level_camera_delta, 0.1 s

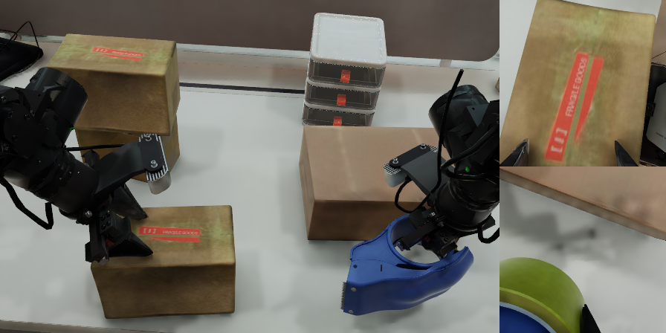R 263 527 423, 2 97 23, 88 -13 47, 21. L -120 498 404, 56 82 14, 26 -2 -96, 57. Camera 623, 2 69 73, 100 -3 0

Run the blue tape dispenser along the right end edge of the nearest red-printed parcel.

R503519506493506508479 L489520492493497509501
